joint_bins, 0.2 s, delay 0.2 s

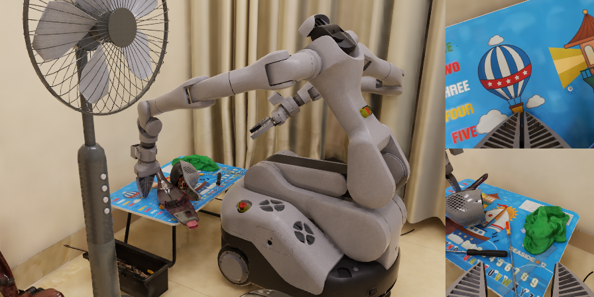R joints -104 -54 35 -138 48 -37 17, 418 -230 197, 63 47 -61, 60 -80 0, 80. L joints -22 25 96 -36 -91 57 0, 634 267 15, 20 -4 -98, -20 -98 0, 1. Camera -689 1515 875, 56 -76 -34, -81 -59 0

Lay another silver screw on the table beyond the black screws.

128 128 128 128 128 128 128 171 128 128 128 128 128 128 128 1
